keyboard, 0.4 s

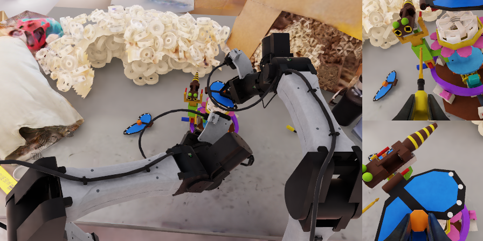R 129 507 514, -56 69 47, 74 15 66, 16. L 46 536 387, -5 41 91, 91 38 -13, 12. Camera 752, 0 78 62, 100 0 0

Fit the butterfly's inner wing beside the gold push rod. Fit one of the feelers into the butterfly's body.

R> f1 x16 L> a3 f1 s3 e2 x12
